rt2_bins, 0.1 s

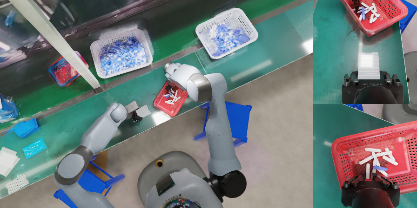R 502 -335 14, 0 1 -100, -20 98 0, 18. L 482 -84 10, -4 -34 -94, -99 10 0, 64. Camera 229 -44 1303, 19 -12 -98, -55 -84 0

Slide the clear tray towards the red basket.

0 128 128 128 128 128 128 248 128 128 128 128 128 128 0
